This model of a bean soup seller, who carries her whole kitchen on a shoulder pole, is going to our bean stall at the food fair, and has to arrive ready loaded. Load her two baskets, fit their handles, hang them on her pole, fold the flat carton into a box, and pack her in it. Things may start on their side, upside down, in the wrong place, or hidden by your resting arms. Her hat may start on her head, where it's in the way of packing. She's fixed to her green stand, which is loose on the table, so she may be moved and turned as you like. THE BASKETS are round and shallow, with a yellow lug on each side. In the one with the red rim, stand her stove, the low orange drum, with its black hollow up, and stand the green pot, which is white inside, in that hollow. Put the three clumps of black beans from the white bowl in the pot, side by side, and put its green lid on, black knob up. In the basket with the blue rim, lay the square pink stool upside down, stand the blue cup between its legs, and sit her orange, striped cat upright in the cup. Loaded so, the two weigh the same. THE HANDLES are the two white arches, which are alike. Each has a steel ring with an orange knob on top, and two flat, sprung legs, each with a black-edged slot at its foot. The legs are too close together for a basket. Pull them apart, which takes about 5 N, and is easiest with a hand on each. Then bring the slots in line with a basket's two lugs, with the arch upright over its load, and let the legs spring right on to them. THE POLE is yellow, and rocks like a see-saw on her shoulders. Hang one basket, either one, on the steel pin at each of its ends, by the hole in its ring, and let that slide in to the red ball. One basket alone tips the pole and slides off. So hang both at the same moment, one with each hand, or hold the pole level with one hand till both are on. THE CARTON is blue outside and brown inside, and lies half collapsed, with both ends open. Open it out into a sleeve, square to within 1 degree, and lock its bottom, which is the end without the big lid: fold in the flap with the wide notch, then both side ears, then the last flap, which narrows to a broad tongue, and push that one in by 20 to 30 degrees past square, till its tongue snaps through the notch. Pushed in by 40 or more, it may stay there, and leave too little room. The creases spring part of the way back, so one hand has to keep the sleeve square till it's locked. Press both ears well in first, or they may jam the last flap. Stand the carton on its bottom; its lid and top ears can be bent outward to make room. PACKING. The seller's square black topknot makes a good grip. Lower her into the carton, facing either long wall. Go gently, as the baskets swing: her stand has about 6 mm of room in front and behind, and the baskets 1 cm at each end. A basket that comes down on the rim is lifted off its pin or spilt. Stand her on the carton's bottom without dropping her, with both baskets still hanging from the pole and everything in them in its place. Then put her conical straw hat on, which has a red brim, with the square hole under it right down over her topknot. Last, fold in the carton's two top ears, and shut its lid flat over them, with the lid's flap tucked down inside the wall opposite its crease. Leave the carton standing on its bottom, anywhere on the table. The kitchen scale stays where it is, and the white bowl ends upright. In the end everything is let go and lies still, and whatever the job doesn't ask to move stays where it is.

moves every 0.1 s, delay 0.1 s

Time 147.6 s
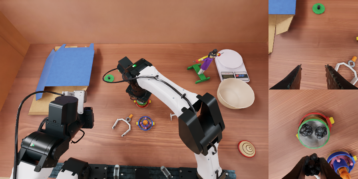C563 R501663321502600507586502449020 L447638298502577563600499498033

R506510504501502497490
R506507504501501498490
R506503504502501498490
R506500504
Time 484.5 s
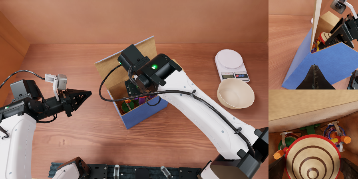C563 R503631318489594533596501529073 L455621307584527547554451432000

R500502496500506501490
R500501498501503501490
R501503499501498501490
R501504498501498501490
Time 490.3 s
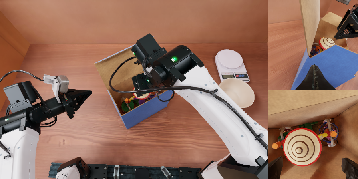C563 R513622317481593532595509531079 L458616305578530555562470427000

R544484483510471521481 L515518481497476523500
R523496487508472515481 L508521486498472524500
R506503493507476511468 L505519501499473519500
R504503495507481510476 L501520517497474513500
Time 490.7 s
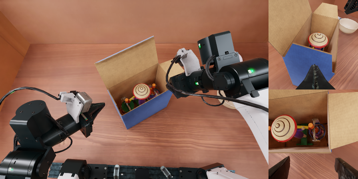C563 R532616315458583538585521548054 L471613293566540564571493430000

R505499496508485509466 L490521522496477508500
R506497496508487508476 L485520517495481506500
R510498501511487509476 L485516510497487504500
R515501506514486510486 L491514505498492503500
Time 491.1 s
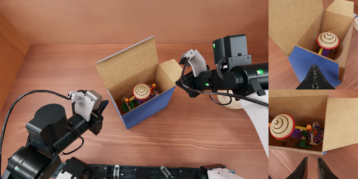C563 R536616317449577539578522559008 L471614296552544573582498442000

R523504515521484511500 L495513503498495503500
R527505521528481511500 L496513502498496503500
R518508521527481510500 L497513502498497502500
R506512519523482508500 L497513502498497502500
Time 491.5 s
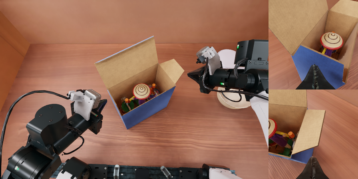C563 R548617326441562552572510569000 L470615297550545574583499445000

R488519515513485507500 L498513501498498502500
R478524512504489506500 L498514501497498502500
R468510499499493505500 L498514501497498502500
R461496487496495505500 L497514501497498502500
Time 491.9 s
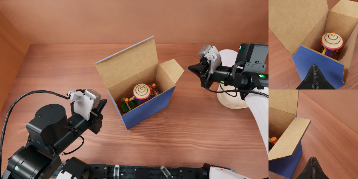C563 R548621334434550556564497577000 L470614297550544574583498445000

R466488482496497504500 L497514501497497502500
R476484482498500503500 L497514501497497503500
R480485482 L504512506497497503500
R479488482 L511511510497498502500
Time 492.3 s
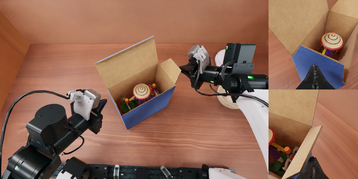C563 R538618332431549553561500579000 L471615297550545574583498445000

R479493481 L515510513498497502500
R478498481 L514507513499496502500
R477506480 L515509514499496502500
R476511479497499501500 L516512515499496502500
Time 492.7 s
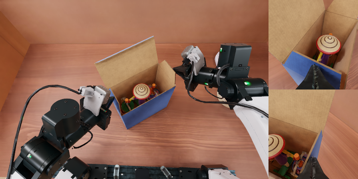C563 R532615328431549554561499579000 L477616300551546573583498444000

R479517479496499501500 L514516514500496501500
R482520481496500501500 L511519511500496501500
R485524484496500501500 L508529507498496503500
R487527485496500501500 L506535505496496503500
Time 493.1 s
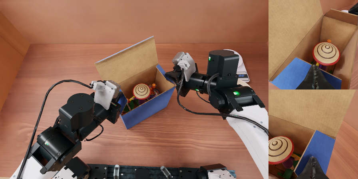C563 R525617325431548554561499579000 L483618305551544574583498444000

R505508478496500501500 L489514498500500502500
R522490470495500500500 L473492492503504500500
R519481469493504505500 L457486493504507500500
R507475478494507510500 L455487497504511500500
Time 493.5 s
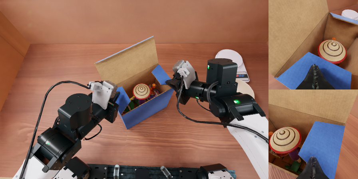C563 R528621318433552553564504577000 L477619306549544575584497447000

R498477482491510513500 L461490502503515501500
R498482482486513515500 L467488504504519501500
R499483483484515515500 L478491516504523501500
R499484483484516514500 L485494528505525501500
